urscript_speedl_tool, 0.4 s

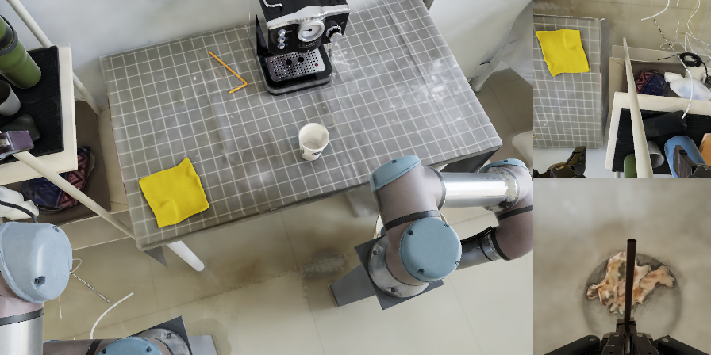R 554 1635 336, 1 100 0, -36 0 93, 5. L -431 585 265, -17 88 45, -94 -1 -33, 87. Camera 1743, 0 93 36, 100 0 0

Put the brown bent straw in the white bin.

speedl(in_tool([0.000, 0.001, 0.013, 0.00, 0.00, 0.00]), a=5) # right
rq_move(255) # right
speedl(in_tool([0.000, 0.000, 0.000, 0.00, 0.00, 0.00]), a=5) # left
rq_move(0) # left
